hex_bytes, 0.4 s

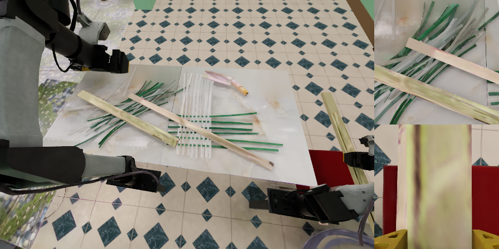R 667 680 183, 5 87 49, 100 -3 -6, 43. L -269 304 379, 5 87 49, 99 2 -14, 94. Camera 619, -6 88 48, 100 7 0

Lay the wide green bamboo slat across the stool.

6AE80BA958037E9800FFF800800800800800800000
